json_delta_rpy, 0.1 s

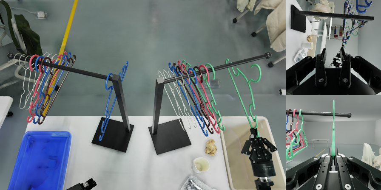R 426 -443 448, 96 12 24, 13 -99 0, 6. L 239 191 336, 58 -82 -5, 9 1 100, 39. Camera 159 -25 1223, 48 2 -88, 2 -100 -1

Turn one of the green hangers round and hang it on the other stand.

{"right": {"position": {"x": 11.0, "y": -1.4, "z": 1.6}, "rotation": {"roll": 0.0, "pitch": -1.0, "yaw": -0.2}, "grip": 0.00}, "left": {"grip": 0.46}}
